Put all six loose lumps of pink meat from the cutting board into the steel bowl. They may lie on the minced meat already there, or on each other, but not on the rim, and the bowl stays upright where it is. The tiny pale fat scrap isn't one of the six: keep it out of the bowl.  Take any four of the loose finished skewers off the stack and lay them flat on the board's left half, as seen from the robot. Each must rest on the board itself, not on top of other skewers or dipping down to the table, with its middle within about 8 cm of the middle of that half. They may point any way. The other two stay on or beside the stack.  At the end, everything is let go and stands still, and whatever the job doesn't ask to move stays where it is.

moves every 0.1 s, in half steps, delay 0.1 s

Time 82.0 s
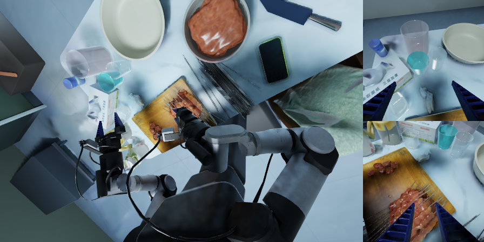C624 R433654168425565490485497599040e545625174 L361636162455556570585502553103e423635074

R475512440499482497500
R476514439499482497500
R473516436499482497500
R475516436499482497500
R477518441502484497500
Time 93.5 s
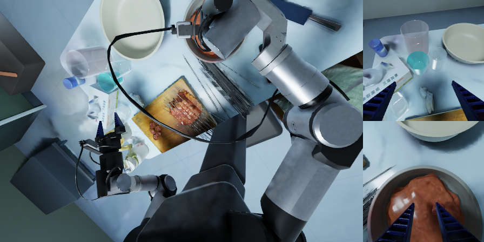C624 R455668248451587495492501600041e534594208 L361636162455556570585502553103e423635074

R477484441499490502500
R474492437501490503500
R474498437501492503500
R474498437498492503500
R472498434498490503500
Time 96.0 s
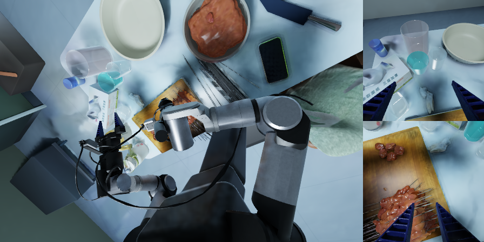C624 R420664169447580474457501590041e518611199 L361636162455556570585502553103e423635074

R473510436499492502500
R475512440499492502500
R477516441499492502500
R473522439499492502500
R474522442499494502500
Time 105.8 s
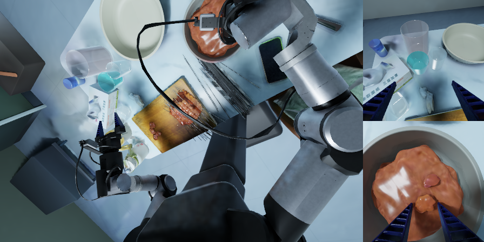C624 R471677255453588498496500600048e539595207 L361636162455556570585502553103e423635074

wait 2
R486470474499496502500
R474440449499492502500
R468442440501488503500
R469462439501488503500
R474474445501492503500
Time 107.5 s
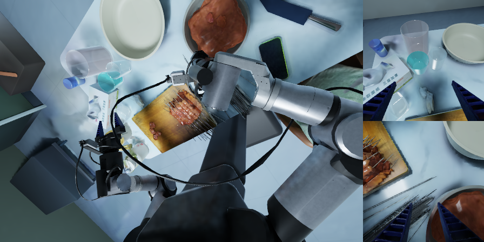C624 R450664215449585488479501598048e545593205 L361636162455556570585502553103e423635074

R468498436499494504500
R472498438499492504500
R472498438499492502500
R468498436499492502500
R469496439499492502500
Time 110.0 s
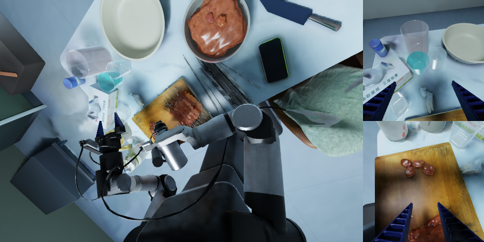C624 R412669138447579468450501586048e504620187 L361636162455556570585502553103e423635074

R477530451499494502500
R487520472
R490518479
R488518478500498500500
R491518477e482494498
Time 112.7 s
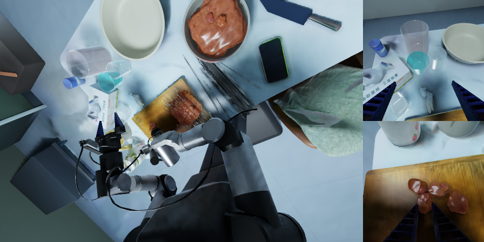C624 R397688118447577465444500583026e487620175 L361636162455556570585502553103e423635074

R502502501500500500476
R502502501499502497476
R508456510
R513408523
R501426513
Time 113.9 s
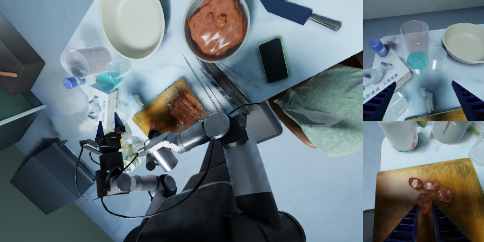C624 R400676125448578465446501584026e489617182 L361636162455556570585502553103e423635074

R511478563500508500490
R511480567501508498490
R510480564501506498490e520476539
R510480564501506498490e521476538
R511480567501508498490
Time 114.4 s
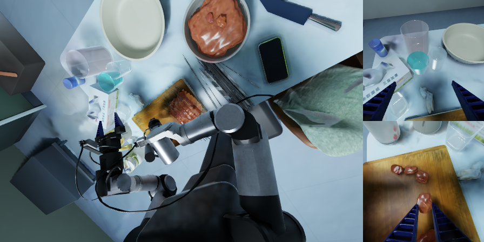C624 R404672142447579470452501588026e496612192 L361636162455556570585502553103e423635074

R510482564501508498490
R513482564503506499490
R516484566503506499490
R517484564501508498490
R520486564500508500490
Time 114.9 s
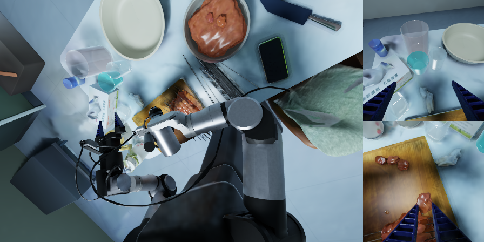C624 R408668159447581475458501591026e503607199 L361636162455556570585502553103e423635074

R524488566501508498490
R523490563501508498490
R524488561501508498490
R527490561501508498490
R525492560501508498490
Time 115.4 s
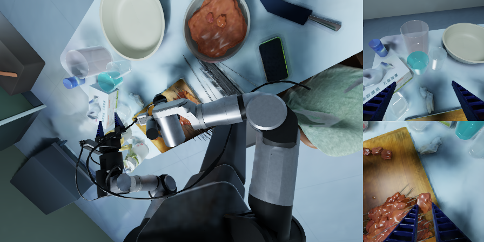C624 R415666176447582479465501594026e512603204 L361636162455556570585502553103e423635074

R528494559501508498490
R531494561501508498490
R532496560501508498490e537494505
R532498560500508500490e538494504
R537500560499508497490
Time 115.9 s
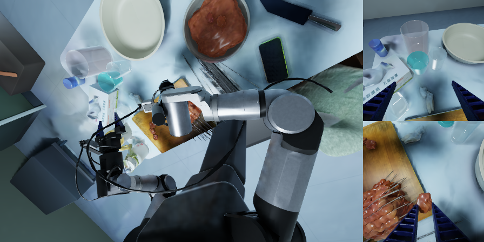C624 R423664191448584484471501596026e521599207 L361636162455556570585502553103e423635074

R535498559501508498490
R536498558501508498490
R540502560501510498490
R538500559501510498490
R539500557501508498490
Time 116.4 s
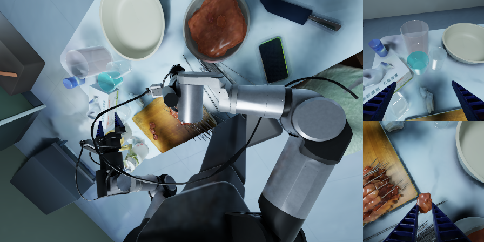C624 R432665205448585487478501598026e529595209 L361636162455556570585502553103e423635074

R537500560501508498490
R536502558501508498490
R538500559501510498490
R541500561501510498490
R537500560501508498490e518498495
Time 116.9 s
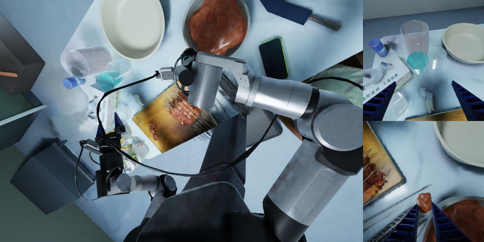C624 R444665220450586492486501599026e537591209 L361636162455556570585502553103e423635074

R538502559501508498490e515502496
R540504560499510497490
R541504558501510496490
R537514556502508497490
R537524556501508498490
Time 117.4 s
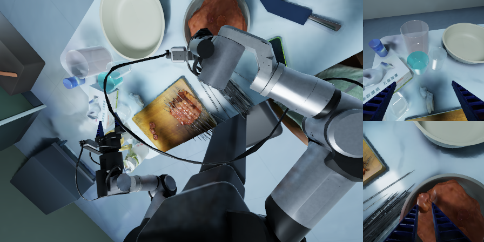C624 R453666235452587496493500600026e541590208 L361636162455556570585502553103e423635074

R535526552501508498490
R519514529
R511518519
R509526518
R512528518
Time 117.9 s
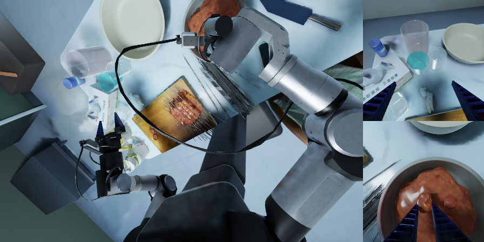C624 R459671244453588498496499600026e541591208 L361636162455556570585502553103e423635074

R507520514
R507516512
R505514511
R504512508
R504510508
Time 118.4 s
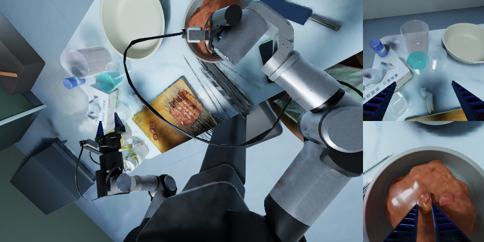C624 R462676247453588499496500600026e540593207 L361636162455556570585502553103e423635074

R503510507
R501508506
R501500503499500502514
R499496502499500502514
R499496502500500500512
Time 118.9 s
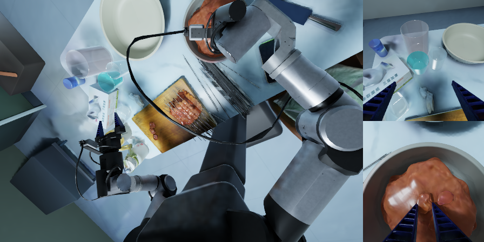C624 R463678248452588498496500600027e539594207 L361636162455556570585502553103e423635074

hold
hold
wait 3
R485468476499496502500
R468436450498490503500
R460442440499486504512
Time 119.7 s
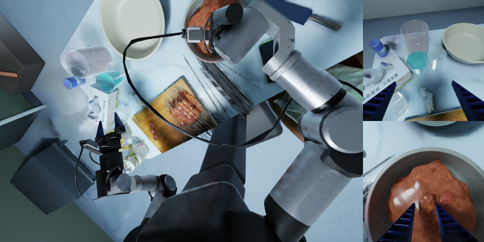C624 R461673245452588497495501600039e540592207 L361636162455556570585502553103e423635074

R462462441499488504512
R467474445501488503506
R467484442501488503500
R463490437498488503500
R462496439498490503500
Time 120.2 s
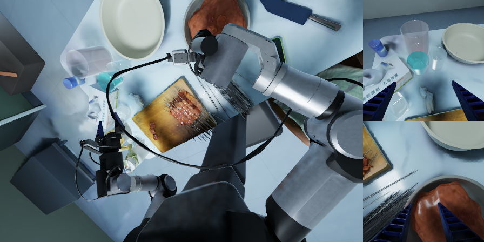C624 R452665231450586492485501599050e541590208 L361636162455556570585502553103e423635074

R463496440499490504500
R461498436499488504500
R462498439498488503500
R462498439498490503500
R463498437499490502500e477526495
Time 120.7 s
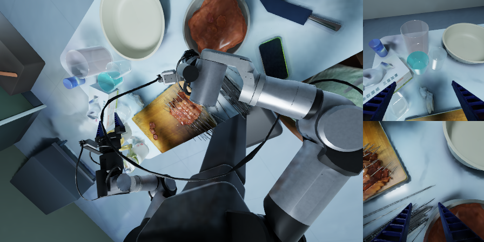C624 R443664215449585486476501597050e538593208 L361636162455556570585502553103e423635074

R464498435499488502500e476528493
R462496439499490504500
R462498439499490504500
R463498437498488503500
R464498438498490503500
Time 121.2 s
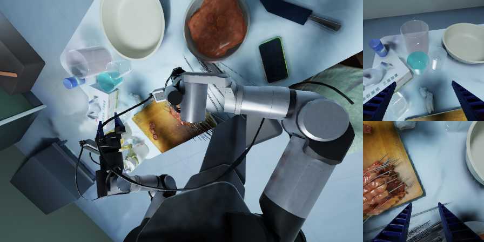C624 R433664200448584481467501594050e531598207 L361636162455556570585502553103e423635074

R463496437498490503500
R464498438498488503500
R463498440498490503500
R464498438499490502500
R464496438501488503500
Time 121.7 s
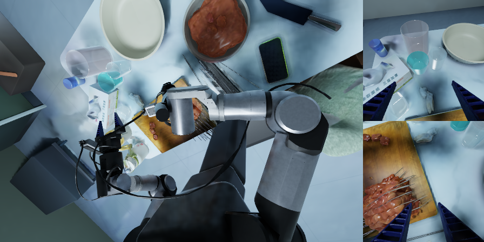C624 R424664184448582475459502591050e522603205 L361636162455556570585502553103e423635074

R463498440499490504500
R463500437498490503500
R466500439499490502500
R465506441499490502500
R463510440498488503500
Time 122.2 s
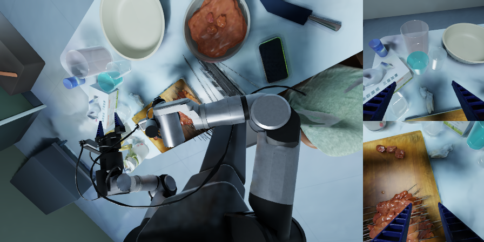C624 R415663170449581471451501587050e512606202 L361636162455556570585502553103e423635074

R465510441498490503500
R465514444499492502500e461524469
R465520441499492502500e458524465
R468522443499492502500
R469526446499492502500
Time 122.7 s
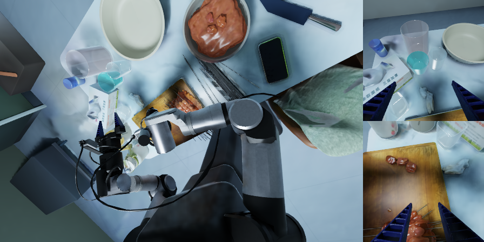C624 R406666155450579465444501583050e501611196 L361636162455556570585502553103e423635074

R466530446498492503500
R470530451499492502500
R483520472
R486516478
R485518476499498502500
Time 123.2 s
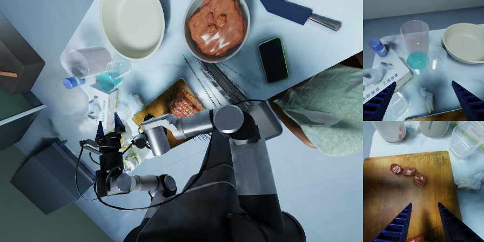C624 R399673143451578462439500579050e493614188 L361636162455556570585502553103e423635074

R486518474499496502500
R489516483
R491512484500498500500e486492500
R492510487e486488503
R494510491500498500500
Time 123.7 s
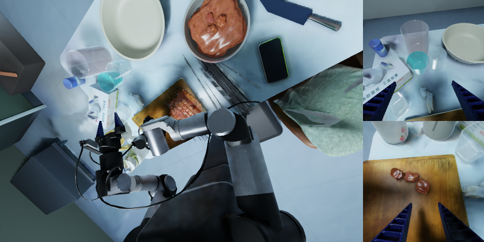C624 R396677138451578460437500578050e489614185 L361636162455556570585502553103e423635074

R493508488
R493506488499498502500
R493506488
R496506492e491490506
R499504494e493488507
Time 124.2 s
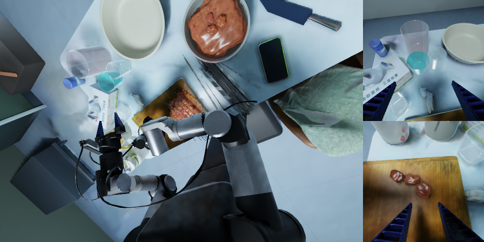C624 R395678136451577460437500577050e488614184 L361636162455556570585502553103e423635074

hold
hold
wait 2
R488516492
R479532481
R478536478
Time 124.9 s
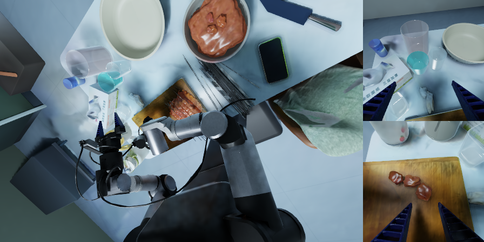C624 R393680135451577460437500577050e486613184 L361636162455556570585502553103e423635074

R482534483
R484528487e478492486
R489522488e478490490
R493512496502498501460
R499504497500498500460
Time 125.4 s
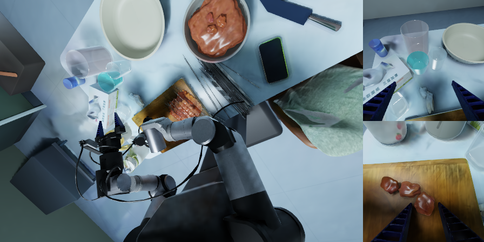C624 R389688130451577460437500577050e480613179 L361636162455556570585502553103e423635074

R501502498500498500464
R502502501501500498474
R502502501501500498474
R500502500500500500474
R508454510
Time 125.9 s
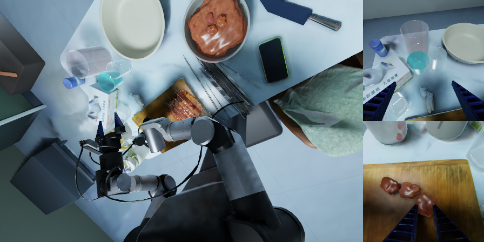C624 R388688130451577459436500577027e480612179 L361636162455556570585502553103e423635074

R516408520
R502426511
R498474496
hold
hold
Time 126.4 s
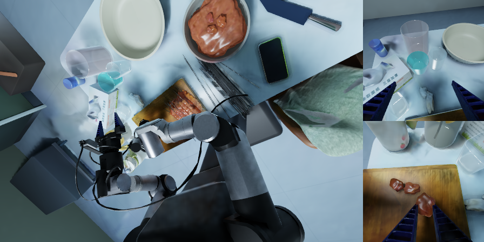C624 R390677133451577459436500577027e482609185 L361636162455556570585502553103e423635074

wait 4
R511490527501504498490
R523482552501508498490
R523480559501508498490
R527482554501508498490
R528480559501510498490
R526482555501508498490
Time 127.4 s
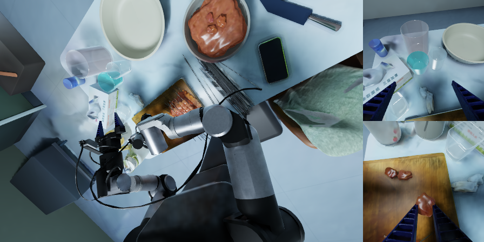C624 R396673145450579464442501581027e489607193 L361636162455556570585502553103e423635074

R527482554501508498490
R531482559501510498490
R528484555499510497490
R530486553499508497490
R533486558501510498490
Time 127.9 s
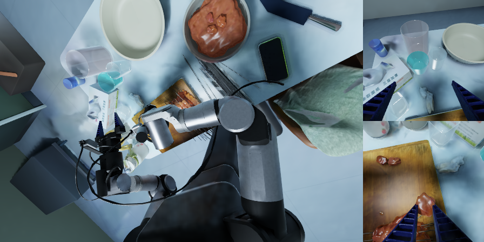C624 R403669158449580468448501585027e498604200 L361636162455556570585502553103e423635074

R533488555501510498490
R532488553501508498490
R536490558501508498490
R534490554501508498490
R535492552501510498490
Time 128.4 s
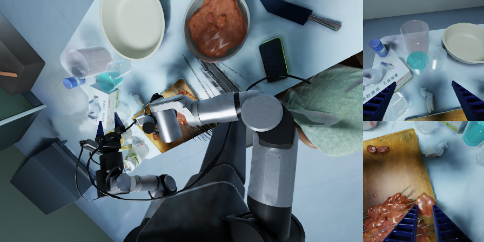C624 R413666174449581473456501590027e509599206 L361636162455556570585502553103e423635074

R538492554501510498490
R537494553502510497490
R535494552501510498490
R541496554499510497490e547496502
R541498551501508498490e543498500
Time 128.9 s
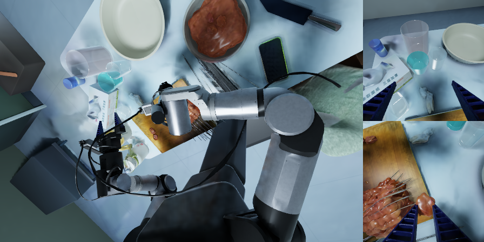C624 R423664188449583479464502593027e520595209 L361636162455556570585502553103e423635074

R541498551501510498490
R542500552501510498490
R539500550501510498490
R542500549501510498490
R544500553501510498490
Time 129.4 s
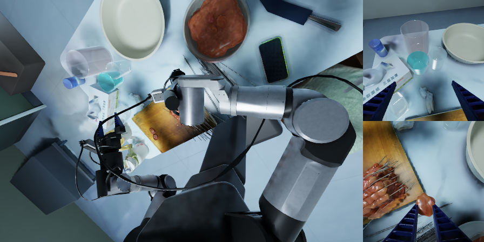C624 R434664201449584484472502596027e531592210 L361636162455556570585502553103e423635074

R542500549501508498490
R541500551501510498490
R545500556502510497490
R542502552502510497490
R541502554501510498490
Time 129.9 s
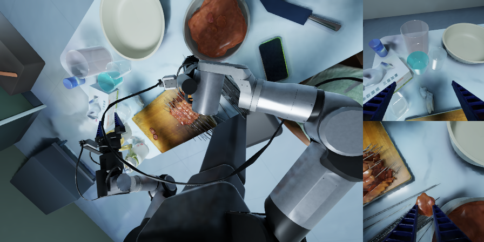C624 R445665213450586488479501598027e539588209 L361636162455556570585502553103e423635074

R545502556501510498490
R543500555501510498490
R542502552501510498490e524496492
R545504556502512497490e523498491
R545504551502512497490
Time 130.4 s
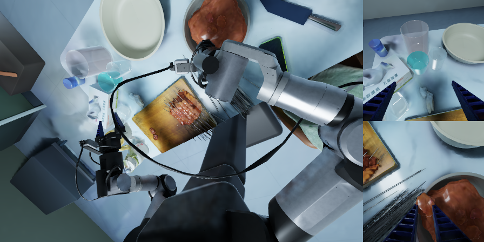C624 R457665227451587494489501599027e546585208 L361636162455556570585502553103e423635074

R542514549501510498490
R541526551501508498490
R538528547501508498490
R520514528
R514518519
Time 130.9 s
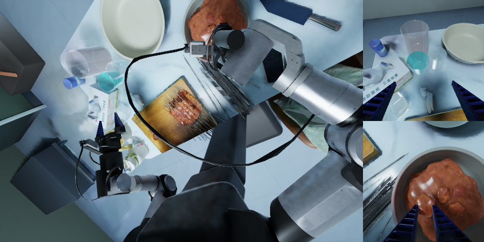C624 R466669238453588498495500600027e549585207 L361636162455556570585502553103e423635074

R512524518
R515526517
R510520514
R509518511
R508514510
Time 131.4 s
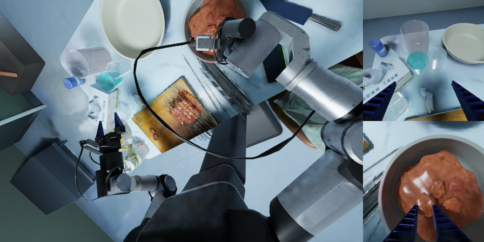C624 R470675242452588498496500600027e548587206 L361636162455556570585502553103e423635074

R506512509
R504510508
R504512508
R504508505
R503500502500500500519
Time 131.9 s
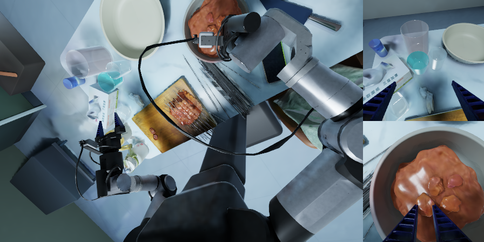C624 R471677243452588498496500600027e548589206 L361636162455556570585502553103e423635074

R502496501500500500519
R502496501501500498515
hold
hold
hold
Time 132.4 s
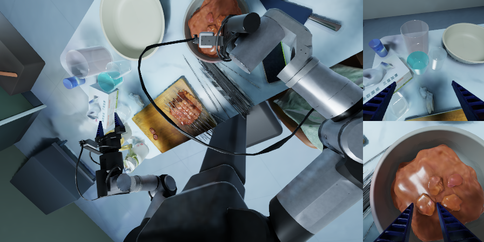C624 R471677243453588498496500600044e548588206 L361636162455556570585502553103e423635074

hold
R484468477501494503500
R469438453498490506500
R459442442498486506500
R461462443499488504500
R465472448499490504500
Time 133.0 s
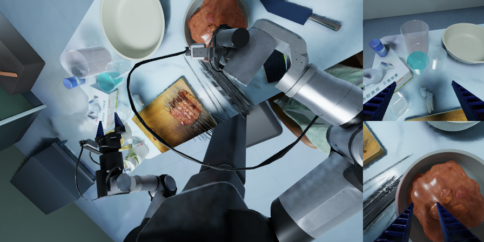C624 R465668235451587494490501599044e550584206 L361636162455556570585502553103e423635074

R464482445497488505500
R459490442497488505500
R461496443498490503500
R462496441499490504500
R462498439499490504500
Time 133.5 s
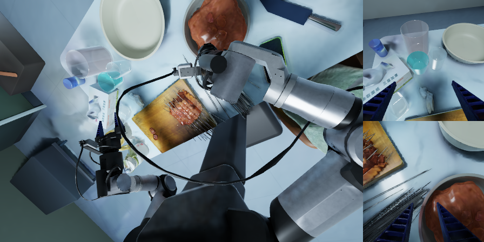C624 R456664221448585488481502598044e548585207 L361636162455556570585502553103e423635074

R460498440497490505500
R459496442497490505500e482530498
R460498440499490504500e479532496
R460498440498490506500
R463498440498488503500
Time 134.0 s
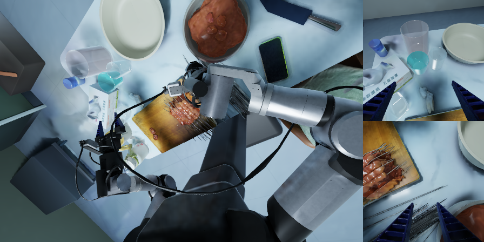C624 R446664206446583483472502596044e544591207 L361636162455556570585502553103e423635074

R462498439498490503500
R462496441497490505500
R462498441498490503500
R460498440499490504500
R463498440498488506500
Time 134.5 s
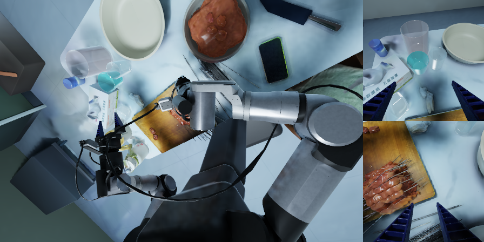C624 R437664193446581477465503594044e537596207 L361636162455556570585502553103e423635074

R464498442498490503500
R460498440498490503500
R462496441498490503500
R464498442498490503500
R460498440498490506500e459530485
